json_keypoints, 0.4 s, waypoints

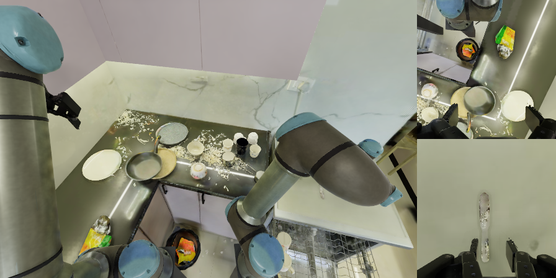R 347 -645 66, 11 8 -99, 27 96 11, 39. L 250 367 599, 12 4 -99, -7 100 3, 88. Camera -126 -28 935, 68 -1 -74, -3 -100 -2
{"right": {"points": [334.5, -655.4, 184.6, 339.5, -673.3, 62.5, 355.4, -617.1, 69.0]}, "left": {"points": [234.9, 362.2, 718.1, 246.2, 420.4, 600.8, 253.4, 313.2, 597.5]}}

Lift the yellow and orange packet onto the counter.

{"right": {"points": [349.6, -555.3, 262.8, 336.8, -600.0, 142.4, 362.3, -508.1, 143.3]}, "left": {"points": [234.7, 362.2, 718.0, 246.0, 420.4, 600.6, 253.2, 313.1, 597.4]}}
